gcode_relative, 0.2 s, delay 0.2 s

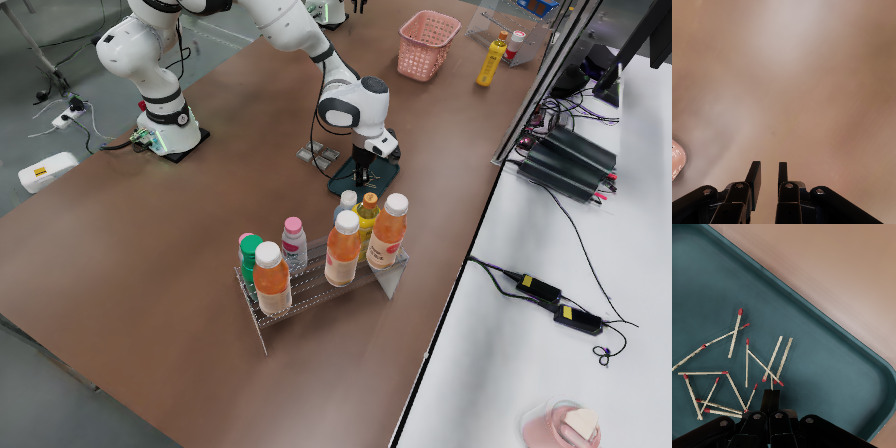R 611 -371 15, 0 0 -100, 57 -82 0, 1. L 320 124 292, 4 -7 -100, -80 -60 1, 18. Camera 888 -1139 884, -24 54 -81, 87 49 6

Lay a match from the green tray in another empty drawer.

T1 G91 G1 X-2.9 Y0.2 Z30.0 A0.1 B-0.1 C-1.6 S0.0
T2 G91 G1 X0.0 Y0.0 Z0.0 A0.0 B0.0 C0.0 S17.8
